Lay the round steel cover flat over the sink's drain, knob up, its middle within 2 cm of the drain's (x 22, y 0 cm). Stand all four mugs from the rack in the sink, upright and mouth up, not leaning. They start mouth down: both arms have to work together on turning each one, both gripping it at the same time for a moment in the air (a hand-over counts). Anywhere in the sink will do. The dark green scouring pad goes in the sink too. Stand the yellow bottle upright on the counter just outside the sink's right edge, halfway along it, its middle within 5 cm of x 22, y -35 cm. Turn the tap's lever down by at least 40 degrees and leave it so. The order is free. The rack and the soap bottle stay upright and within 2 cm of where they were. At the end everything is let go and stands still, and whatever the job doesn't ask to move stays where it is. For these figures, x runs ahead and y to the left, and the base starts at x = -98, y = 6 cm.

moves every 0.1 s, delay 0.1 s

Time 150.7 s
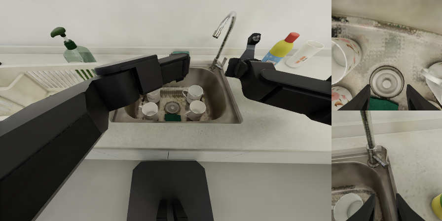C560 R577577354517552583598496482020e627542280 L510615367490596527598505521043e465547307

R496500527497500496500e487501515 L489469507505499503500
R503505525496502497490 L489471505505499503500
R505504529495501496490 L485471502505498504500e486487504
R505500536496501495500 L482463504506498505500e484482505
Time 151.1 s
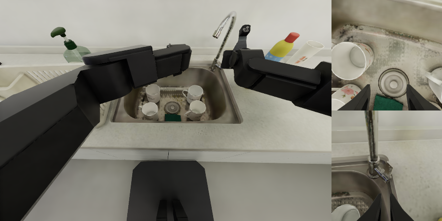C560 R575576366520554582598488484005e622540286 L505603368483593532596509525043e461541309

R503505524496501497505 L488473503504499502500
R514509517498504502496 L489473503504502501500
R524512515500506506500 L485471500501502500500
R532512517501509508500 L479463503503503500500
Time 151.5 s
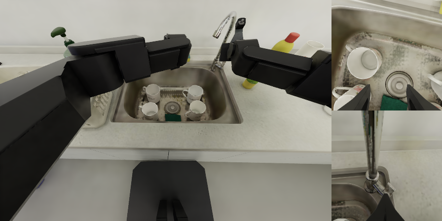C560 R578575376522555581598486483000e618537290 L501593368481591536596510526043e456536310

R524514510499507506500 L484471504503502500500
R525515507500506505500 L486475499501503499500
R526518507500505507500 L487473496500505499500
R533523506500507508500 L481463499501506498500
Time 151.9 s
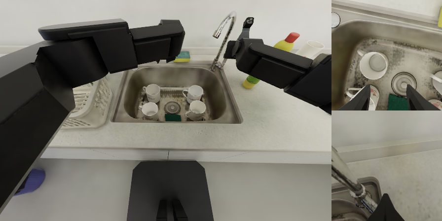C560 R585578381523555581597494477000e620541288 L496582368482591539597509522043e448528311

R526517504499506505500e503516490 L483472501501503499500
R518521503498504503500 L485475498500503498500
R509523507 L487472495499505498500e477473495
R508532506 L481463498501505498500e472466493
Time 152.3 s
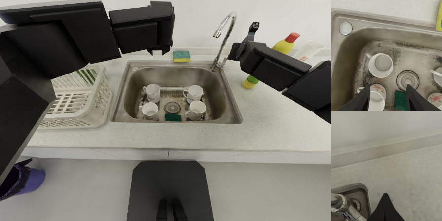C560 R594582384524554580596499472000e620546285 L491572366487591538598507516043e439520310

R501527503497501502500 L481468504504503500500
R492517499498497502500 L485475499501503498500
R486509498499493502500 L486476494499505498500
R484509496498491502500 L480465497501505498500e473470487
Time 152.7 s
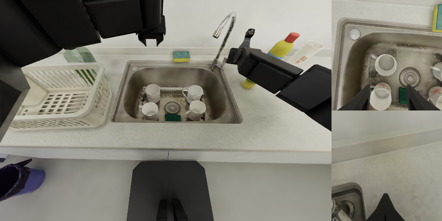C560 R594588386522555581597498475000e619549285 L485561366490591541599506510043e431510307

R487509495498494502500 L484468500502503497500e480472489
R489507495499494501500 L484468501503503499500
R487509494498492501500 L485473496500505499500
R486510493498491501500 L479467496500504498500
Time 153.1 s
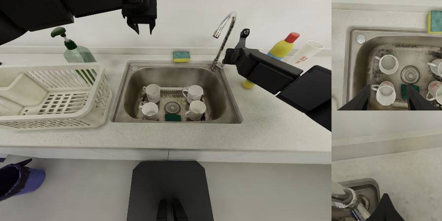C560 R587588387512555583599500486000e619549285 L480549365496591542600503503043e423502303

R490510493498494501500 L483472499
R483511489498490501500 L492486499e493484492
R475511485498485501500 L501498498e500488496
R472515481497482501500 L498497500
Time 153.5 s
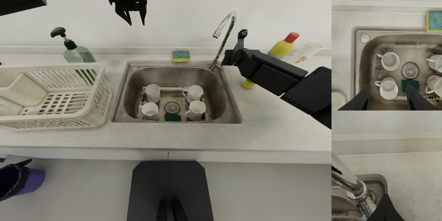C560 R583588385502555584600499498000e621548283 L475542364499591541600500501043e418496299

R474518481497482501500 L499498500
R479522482498483501500e507507488
R482525483498483501500e505508489
R493507481497490501500 Le500491497
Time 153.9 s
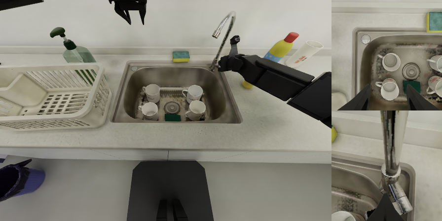C560 R572593379479555581597499525000e625547279 L475542364498591542600501501043e419494299

R507484481 Le501491497
R509480487 L498498501
R499475486501502502515
R495473481499505501515 L501503499
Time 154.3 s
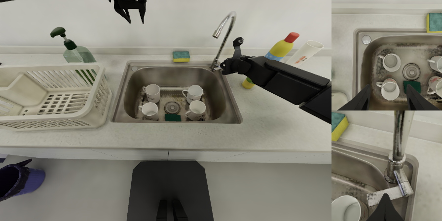C560 R575590373478558579596498528001e629545275 L475541364498591542600501501043e419492299

R488470477499502502513 L500503499
R491468477500503502525 L500502500
R495468476499505501524
R490470475499504501514
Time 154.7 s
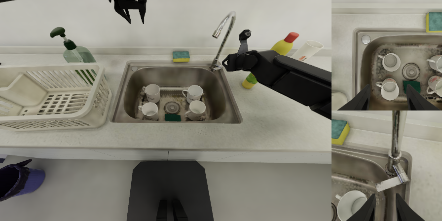C560 R574581365485560578598499520030e632543273 L475541364498591542600501501043e419492299

R490477483e503501496
R492482486501501501523e502502497
R496487486499503501523 Le501494498
R494489485499501500513 Le501494498
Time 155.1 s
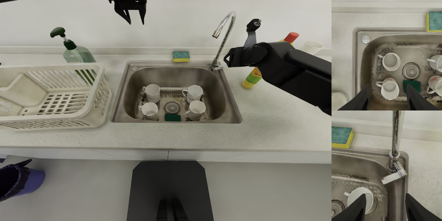C560 R572572359489561579599500514052e633541272 L475542364499591541600501501043e419492299

R496488489500501500500 L498497501
R498491491
R498494492500501500500
R499495493
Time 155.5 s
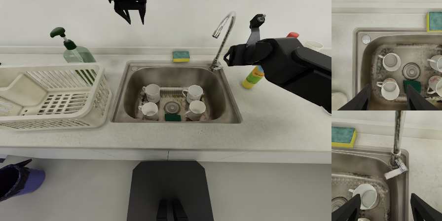C560 R571568355490561579599500512059e633540272 L475541364498591542600501501043e419491298

R498496493499501500500
R499495493
R498494494500501499500
R499497495
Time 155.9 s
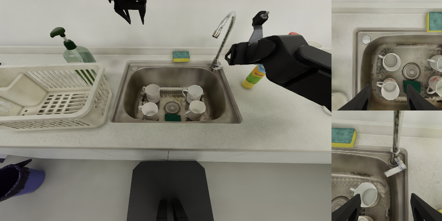C560 R571565353492562578600500509059e633539272 L475541364498591542600501501043e419491298

R498500497
R499502498
R500502498
R500502498
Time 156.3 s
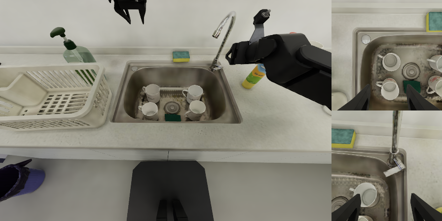C560 R571565353493561579600500509059e633538273 L475541364499591542600501501043e419491298

R500502498
R500502499
R500502499
hold
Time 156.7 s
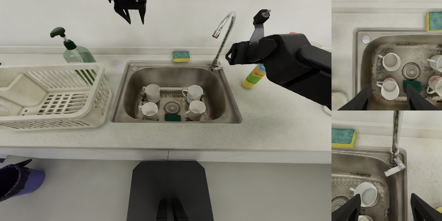C560 R571565352493562579600500509059e633538273 L475541364498591542600501501043e419491298

hold
hold
hold
hold
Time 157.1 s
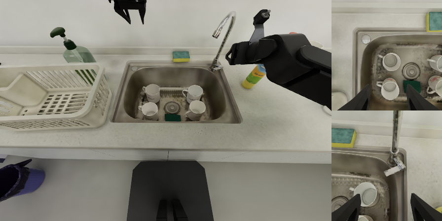C560 R571565352493562578600499509059e633538273 L475541364498591542600501501043e419491298

hold
hold
hold
hold
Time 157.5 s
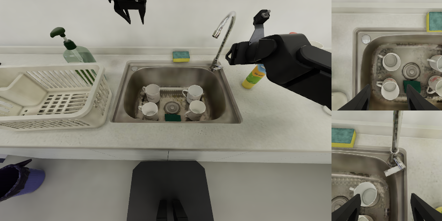C560 R571565352493562578600499509059e633538273 L475541364498591542600501501043e419491298

done
